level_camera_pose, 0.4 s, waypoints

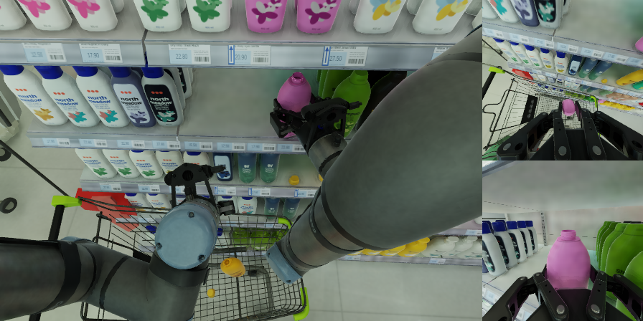R 106 535 491, -30 17 94, 95 0 30, 79. L -98 646 261, -6 88 47, 98 -4 20, 32. Camera 656, -2 86 52, 100 2 0
R526634373470517594595500530079 L475661315494588547598496520032

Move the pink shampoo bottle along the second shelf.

R523633341454517587588500547039 L491623316515586548596500470000
